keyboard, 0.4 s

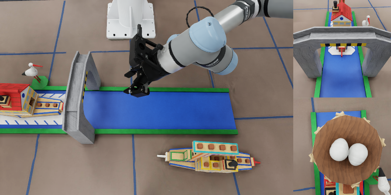R -514 543 306, 1 100 1, 2 -1 100, 32. L -38 545 305, -63 78 1, 1 0 100, 58. Camera 791, 4 91 42, 100 -5 0

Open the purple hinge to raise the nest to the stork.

R> a1 w1 x31
